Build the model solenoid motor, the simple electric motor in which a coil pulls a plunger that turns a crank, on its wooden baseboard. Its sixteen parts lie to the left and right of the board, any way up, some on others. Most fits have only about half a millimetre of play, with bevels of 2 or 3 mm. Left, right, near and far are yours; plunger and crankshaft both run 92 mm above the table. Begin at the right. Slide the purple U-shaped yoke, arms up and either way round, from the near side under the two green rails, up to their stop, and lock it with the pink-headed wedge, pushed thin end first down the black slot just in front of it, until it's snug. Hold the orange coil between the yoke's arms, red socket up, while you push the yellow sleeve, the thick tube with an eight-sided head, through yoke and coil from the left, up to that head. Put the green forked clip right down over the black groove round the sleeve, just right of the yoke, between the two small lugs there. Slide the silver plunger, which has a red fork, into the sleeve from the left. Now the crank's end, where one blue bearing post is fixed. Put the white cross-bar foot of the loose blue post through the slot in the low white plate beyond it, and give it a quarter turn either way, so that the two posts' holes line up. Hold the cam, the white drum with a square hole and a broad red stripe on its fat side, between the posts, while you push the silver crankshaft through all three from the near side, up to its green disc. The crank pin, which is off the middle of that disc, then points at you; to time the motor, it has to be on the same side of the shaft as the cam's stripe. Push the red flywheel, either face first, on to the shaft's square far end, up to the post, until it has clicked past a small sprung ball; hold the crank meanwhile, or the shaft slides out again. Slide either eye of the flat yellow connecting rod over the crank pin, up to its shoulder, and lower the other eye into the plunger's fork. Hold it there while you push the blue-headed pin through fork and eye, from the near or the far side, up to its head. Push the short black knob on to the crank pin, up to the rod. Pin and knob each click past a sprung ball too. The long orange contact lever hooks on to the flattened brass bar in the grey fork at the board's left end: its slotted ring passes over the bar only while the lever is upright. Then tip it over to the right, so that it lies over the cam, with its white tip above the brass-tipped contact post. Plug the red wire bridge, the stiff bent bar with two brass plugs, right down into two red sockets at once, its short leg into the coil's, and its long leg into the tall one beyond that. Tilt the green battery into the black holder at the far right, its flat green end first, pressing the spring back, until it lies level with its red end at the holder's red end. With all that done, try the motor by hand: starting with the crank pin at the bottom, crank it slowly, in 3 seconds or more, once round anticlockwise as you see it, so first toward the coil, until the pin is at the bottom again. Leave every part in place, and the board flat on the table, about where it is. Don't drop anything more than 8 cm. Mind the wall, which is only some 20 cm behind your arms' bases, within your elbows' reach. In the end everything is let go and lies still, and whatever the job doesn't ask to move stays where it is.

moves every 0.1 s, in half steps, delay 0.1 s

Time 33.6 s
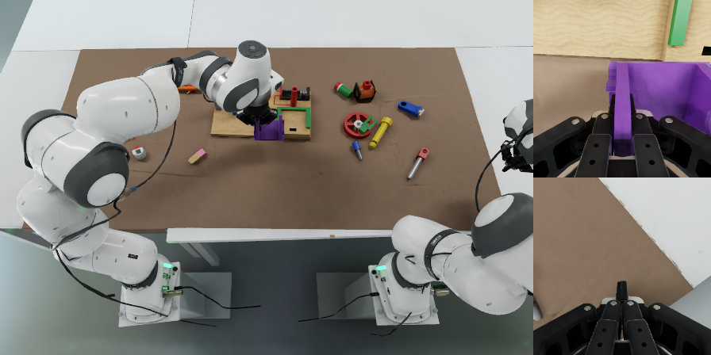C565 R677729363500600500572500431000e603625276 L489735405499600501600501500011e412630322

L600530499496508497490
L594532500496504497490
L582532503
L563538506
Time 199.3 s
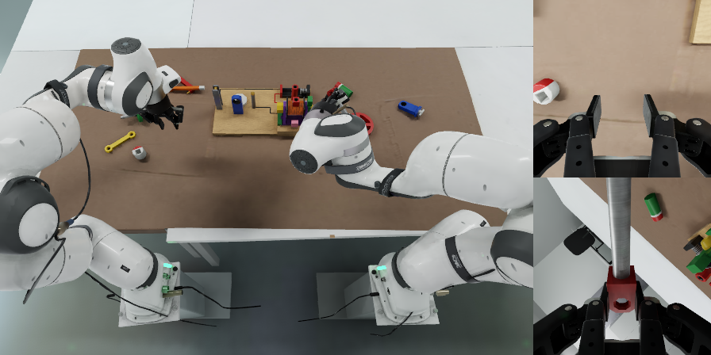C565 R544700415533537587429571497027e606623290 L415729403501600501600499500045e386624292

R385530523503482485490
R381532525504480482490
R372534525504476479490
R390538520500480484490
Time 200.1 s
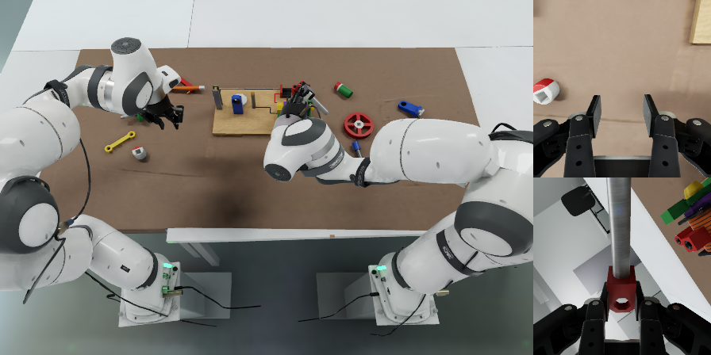C565 R521700421522523595444582493027e594624303 L415729403501600501600499500045e386624292

R392552519502480478490
R388554521502478476490
R381556521503476473490
R376566521504474470490
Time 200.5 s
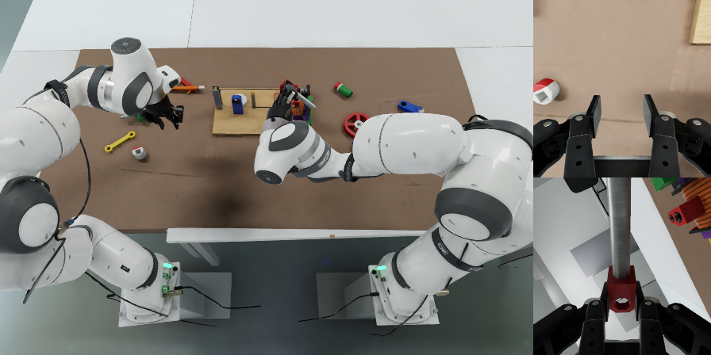C565 R509702424515516598453588493027e587626310 L415729403501600501600499500045e386624292

R374574520505474468490
R381576521503474469490
R384584519505474468490
R384588519507472467490
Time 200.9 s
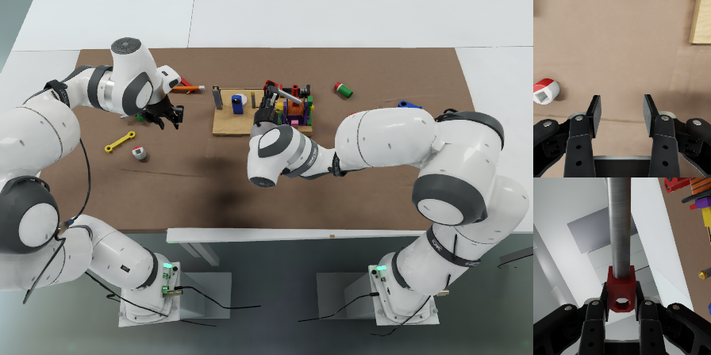C565 R495706427504509600466594493027e580630317 L415729403501600501600499500045e386624292

R397586516506476469490
R403596515505476468490
R405604514508474466490
R416596513506476469490
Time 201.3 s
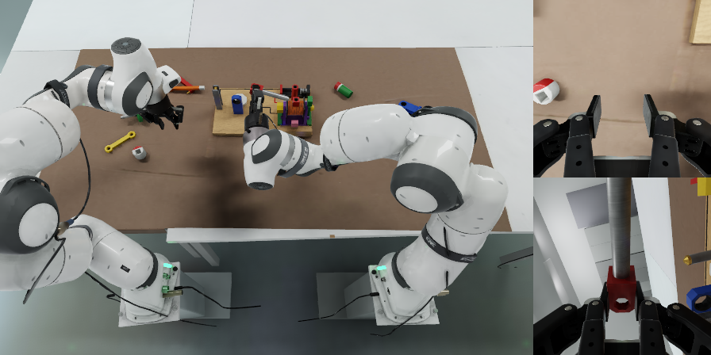C565 R484713429492503600479598495027e573635324 L415729403501600501600499500045e386624292

R426604511506478469490
R435602506505480472490
R443598504504482475490
R457594501502486478490
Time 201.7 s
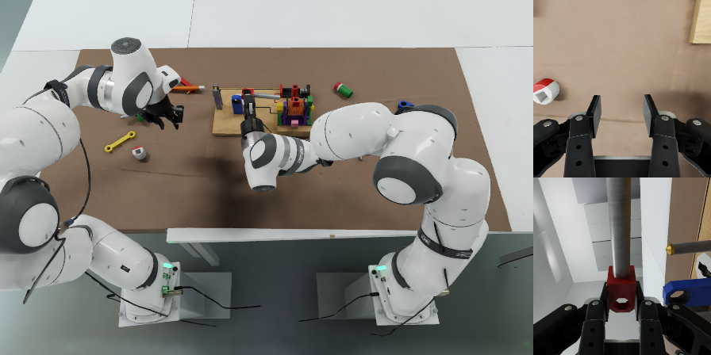C565 R477722432482499598491600499027e568640329 L415729403501600501600499500045e386624292

R469586497500490484490
R475578496499494487490
R478572494499496489490
R480568493497496490490
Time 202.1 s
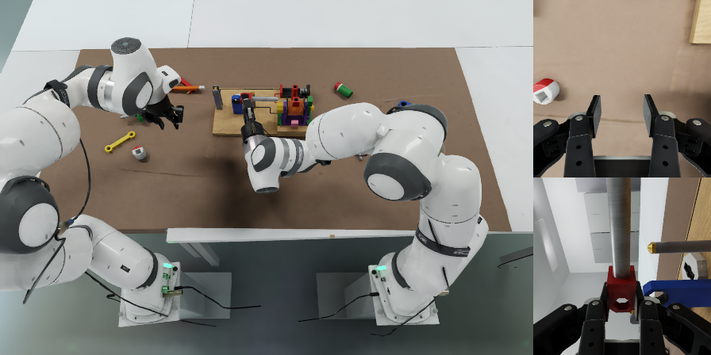C565 R475728432478499597496600501027e566643332 L415729403501600501600499500045e386624292

R482566492498496492490
R484564493496496493490
R486564492497496495490
R486564492497496495490
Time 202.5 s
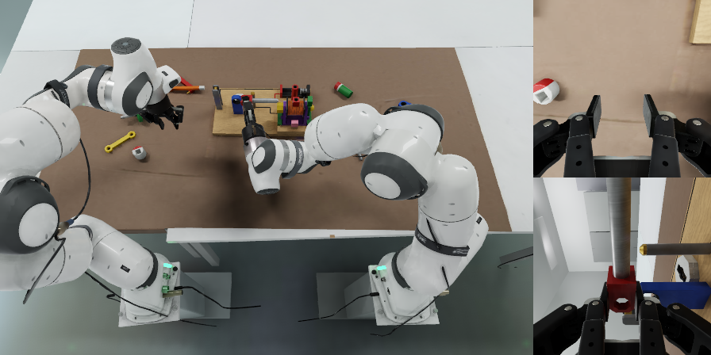C565 R476731433477499597498600501027e565644332 L415729403501600501600499500045e386624292

R485560490497496495490
R485556490
R484552488
R483548489
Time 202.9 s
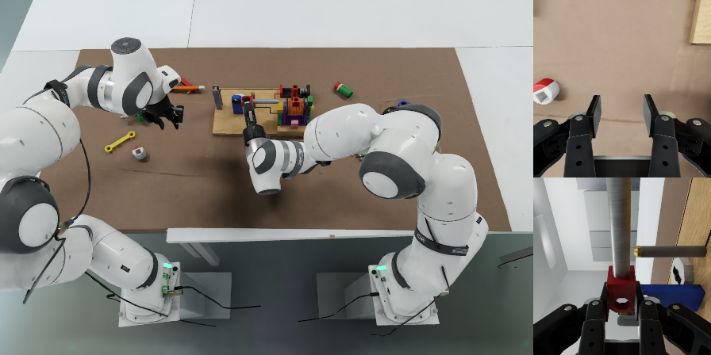C565 R476732433477498597499600502027e564645333 L415729403501600501600499500045e386624292

R483548489
R483544491
R490540494
R495536498494500501490
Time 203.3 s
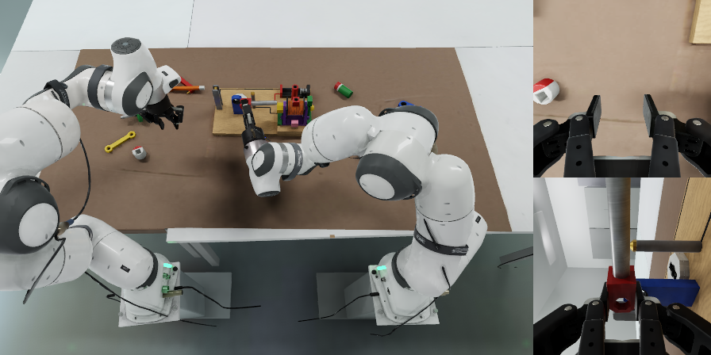C565 R474735431475498597501600502027e562646333 L415729403501600501600499500045e386624292

R497518504
R498494508
R498480505
R501480502
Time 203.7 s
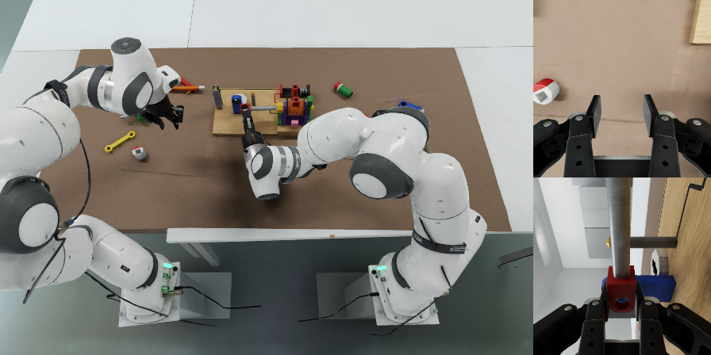C565 R474740431475500597500600500027e560649334 L415729403501600501600499500045e386624292

R503486498
R507492496
R509494495
R509494495
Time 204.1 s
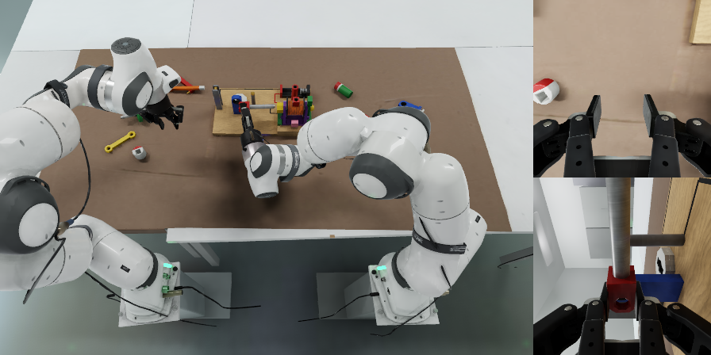C565 R473739432475500597499600500027e560648334 L415729403501600501600499500045e386624292

R510496494
R510498494
R510500497
R508502498
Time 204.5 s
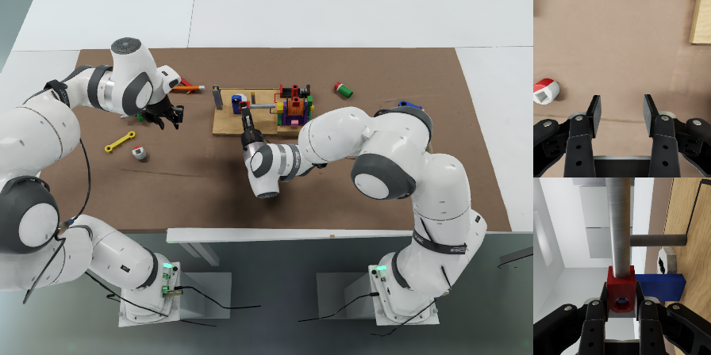C565 R473738432475500597500600500027e561648334 L415729403501600501600499500045e386624292

R504502500
hold
hold
hold
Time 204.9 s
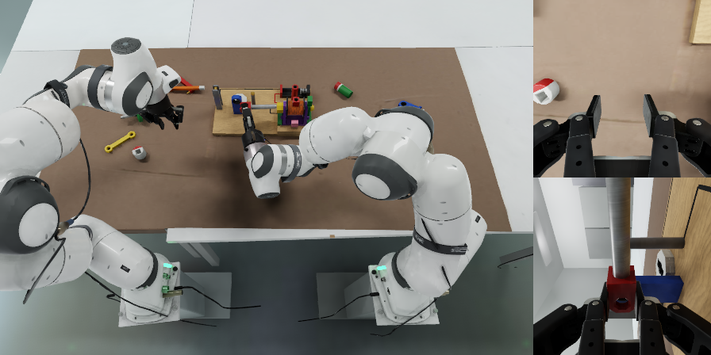C565 R474738431475501597500600500027e561647333 L415729403501600501600499500045e386624292

hold
R503500501
R506498499
R511498499
R514498497
R512498498
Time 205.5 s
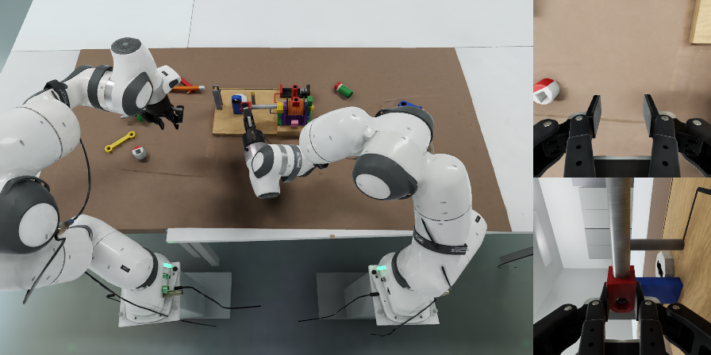C565 R475739431476501597501600499027e562647333 L415729403501600501600499500045e386624292

R510498497
R508496498
R506496499
R506496499
R506496499
R506496499
R504494500
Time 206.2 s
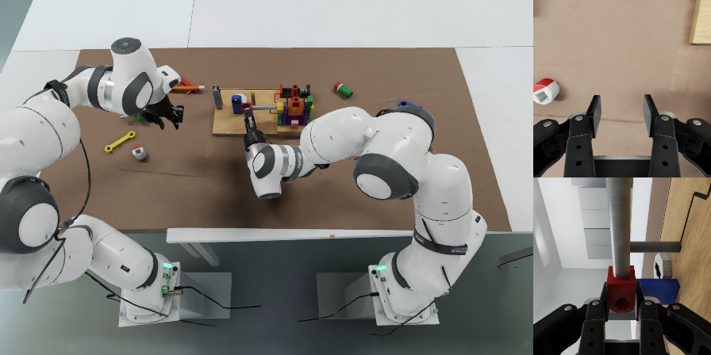C565 R476739431476501597501600499027e562647333 L415729403501600501600499500045e386624292

R503494501
R501494502
R499494503
R499496503
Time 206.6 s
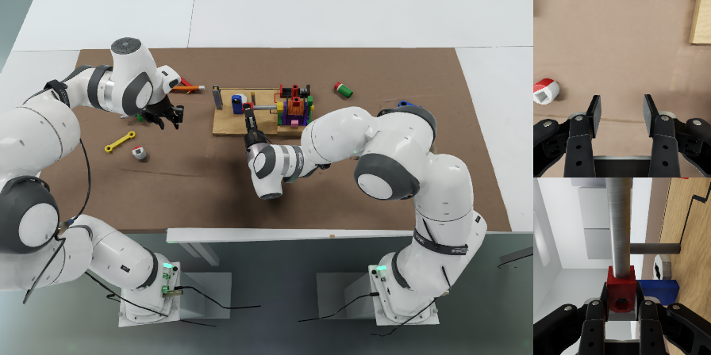C565 R476739431476501597501600499027e562646333 L415729403501600501600499500045e386624292

R499496503
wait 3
R504496500
R508492498
R514492497
R519492496
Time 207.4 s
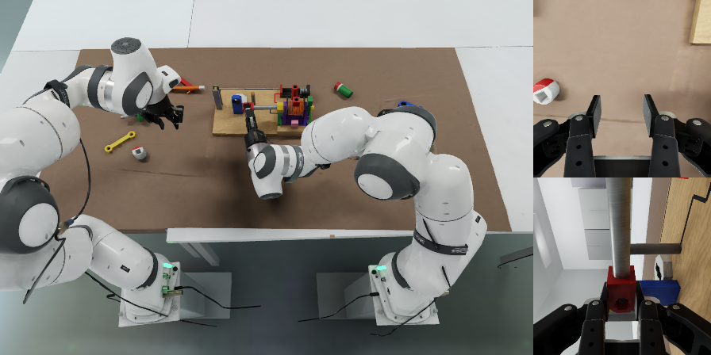C565 R476739431476501597500600499027e562646333 L415729403501600501600499500045e386624292

R519492496
R520490498
R519490496
R514490497
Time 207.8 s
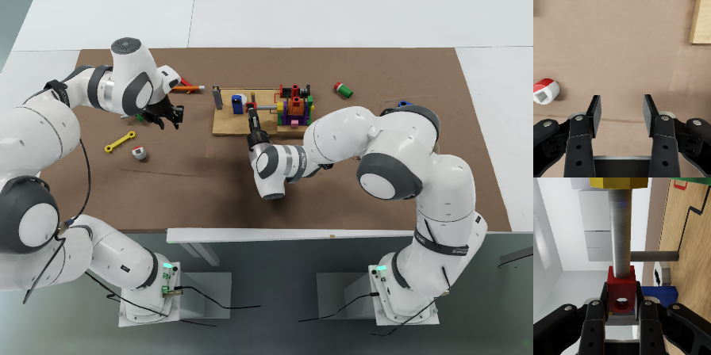C565 R480739431477501597500600499027e563645333 L415729403501600501600499500045e386624292

R511492496
R511492496
R510492497
R510492497503496501490
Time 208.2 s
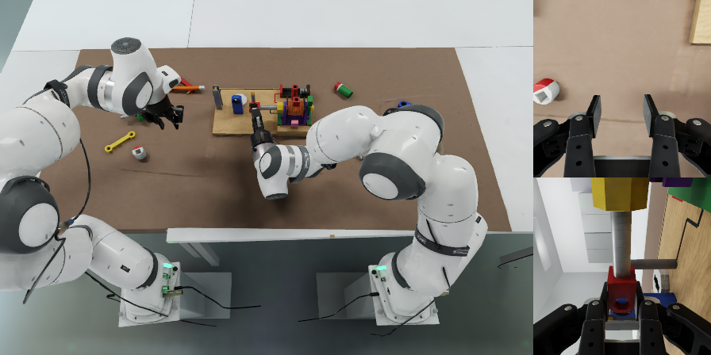C565 R482739431478501597500600499027e564644332 L415729403501600501600499500045e386624292

R511492496
R510492497
R514494497
R517494497
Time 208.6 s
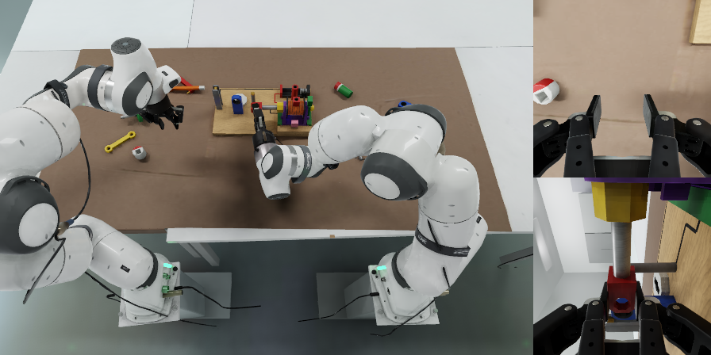C565 R484738431477501597499600499027e565643332 L415729403501600501600499500045e386624292

R517494497
R517494497
R519494496
R516494496
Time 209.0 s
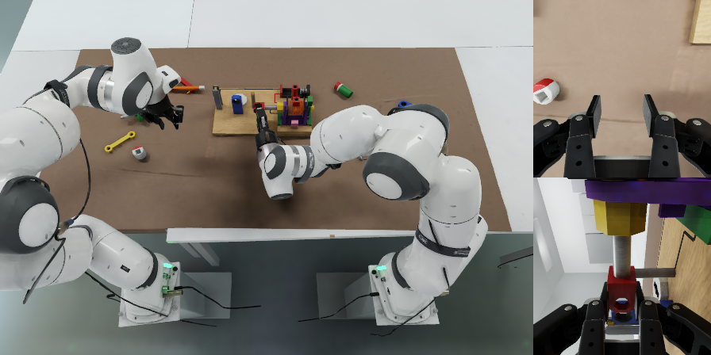C565 R486738431478501597499600499027e566643332 L415729403501600501600499500045e386624292

R516494496
R516494496
R511494496
R511494496
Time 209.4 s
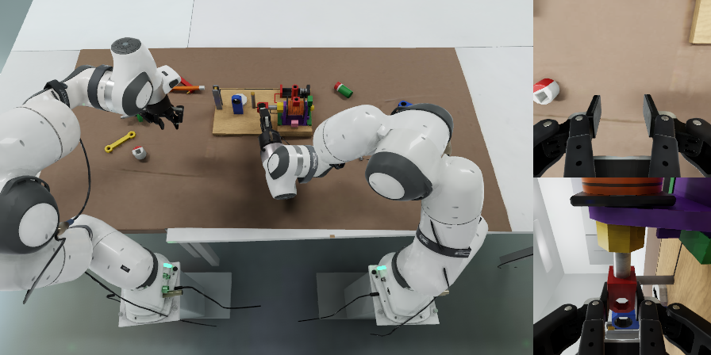C565 R490738431478501598499600499027e567642331 L415729403501600501600499500045e386624292

R510494494
R503498496
R495500498
R490500499
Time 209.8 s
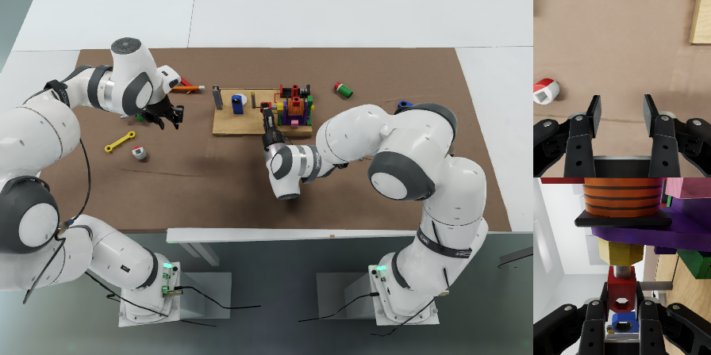C565 R492738431478501598499600499027e568641331 L415729403501600501600499500045e386624292

R487500498
R487500498
R487500498
R488500500
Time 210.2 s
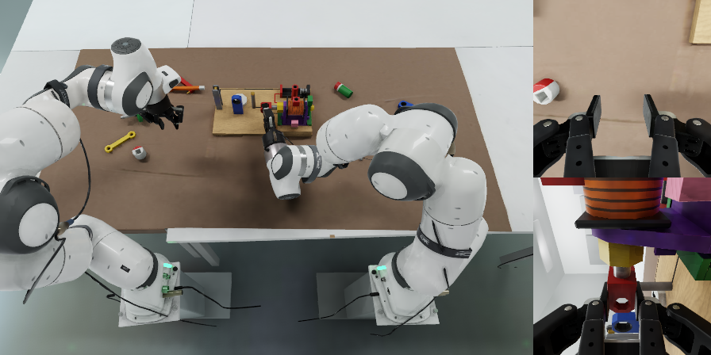C565 R492738431478501598499600499027e568641331 L415729403501600501600499500045e386624292

R488500500
R490500499
R490500499
R490500499
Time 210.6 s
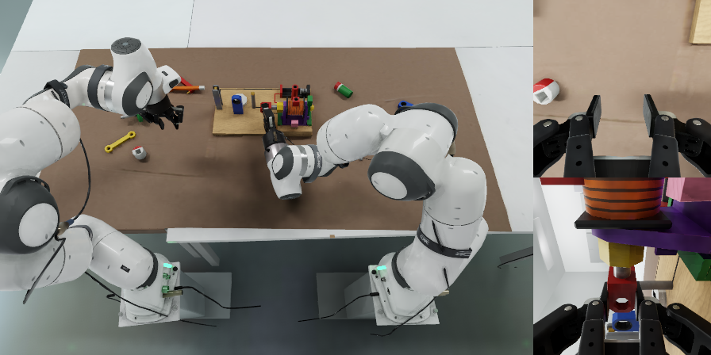C565 R492738431477500597500600500027e568641331 L415729403501600501600499500045e386624292

R492500498
R496500500
R501502502
R501502502500500500516
R501502502500500500516
R501502502500502500516
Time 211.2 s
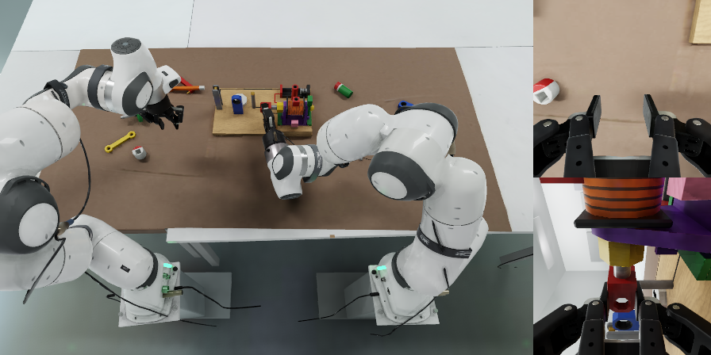C565 R492738431476500597499600500031e568641331 L415729403501600501600499500045e386624292

R504504503498502501508
R507508501
R509512500
R509512500
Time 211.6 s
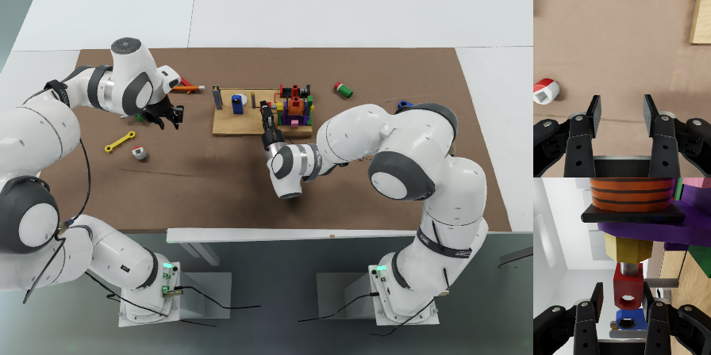C565 R491737431475499597499600501043e568641331 L415729403501600501600499500045e386624292

R509512500
R509512500
R509512500
R507510501
R507508501
R504504500
hold
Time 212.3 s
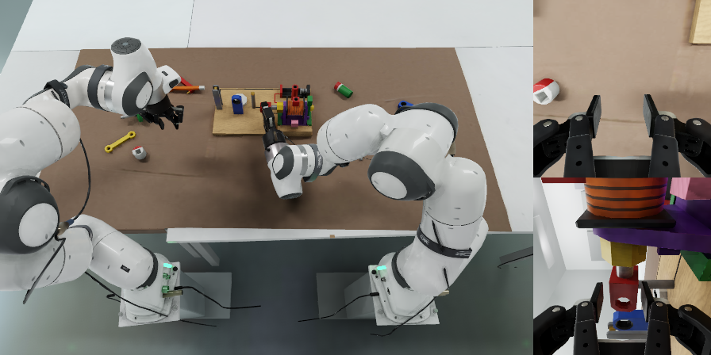C565 R492738431476500597499600500043e568641331 L415729403501600501600499500045e386624292

hold
hold
hold
hold
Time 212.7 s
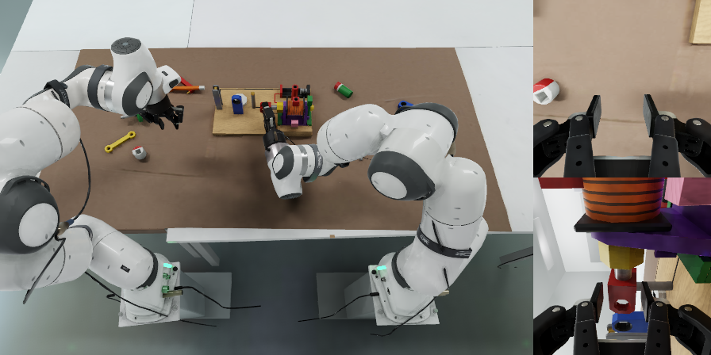C565 R492738431476500597499600500043e568641331 L415729403501600501600499500045e386624292

R502500476
R509500454
R518498430498506505500
R530490414499510514500
R537480422498516526500
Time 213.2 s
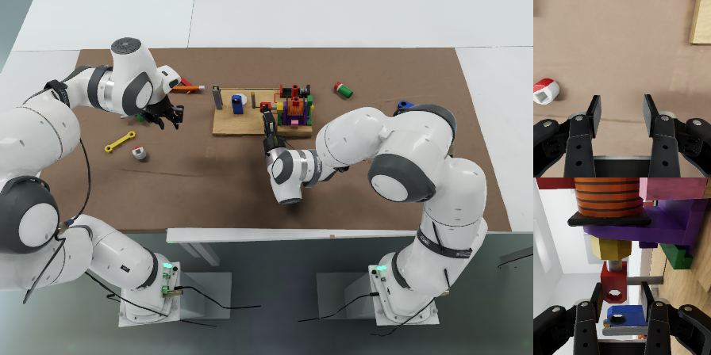C565 R493741426478502598498600497043e568640329 L415729403501600501600499500045e386624292

R541474438496522534500
R542472456495526540500
R542472468497528543500
R542474472498528545500
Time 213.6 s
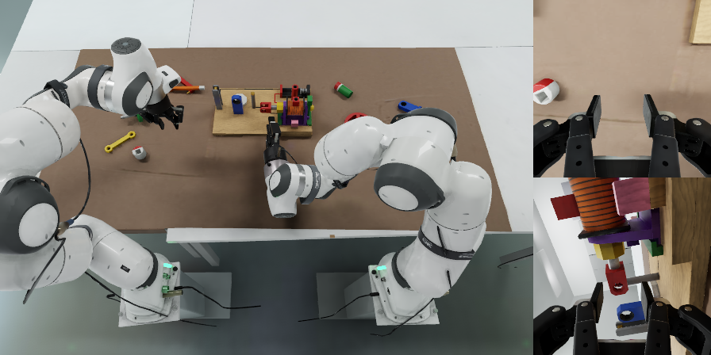C565 R498740417490504599480598494043e568638325 L415729403501600501600499500045e386624292

R542478472498528545500
R543480474499528544500
R541478475500528546500
R540476478502528545500
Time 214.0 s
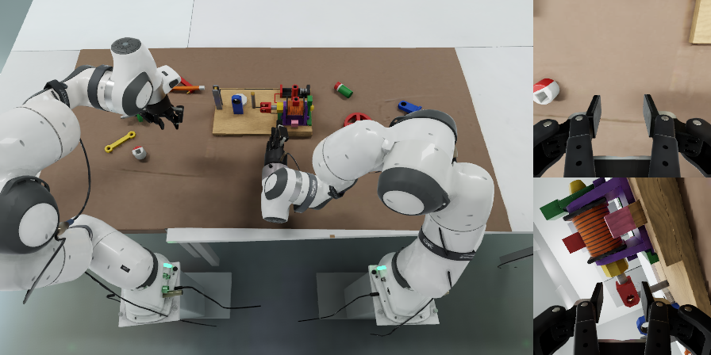C565 R504740413505507600457590496043e568637323 L415729403501600501600499500045e386624292

R541476479503528546500
R540474482505530545500
R541476484506530544500
R540476485506530544500
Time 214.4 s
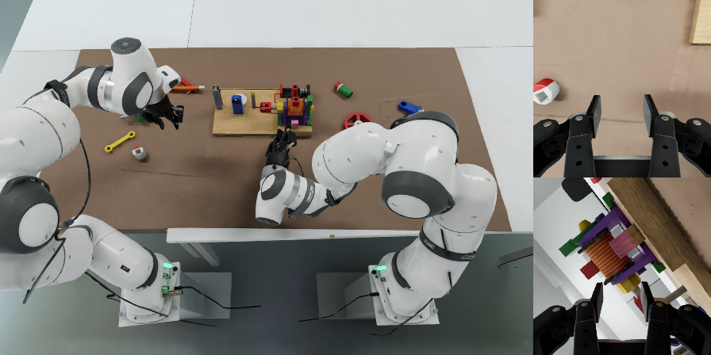C565 R511739409518510598436577504043e568637322 L415729403501600501600499500045e386624292

R541476487508530544500
R542476488508532544500
R543476487510532543500
R544476489513532543500
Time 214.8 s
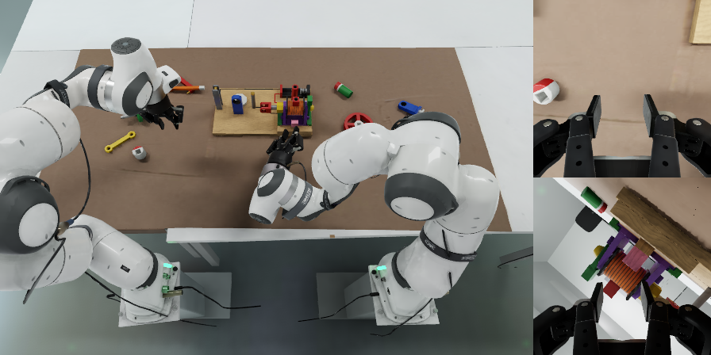C565 R516738407530514594423562515043e569636321 L415729403501600501600499500045e386624292

R545478491513532543500
R546478493514532542511
R547478494513532541511
R549478498515532540510
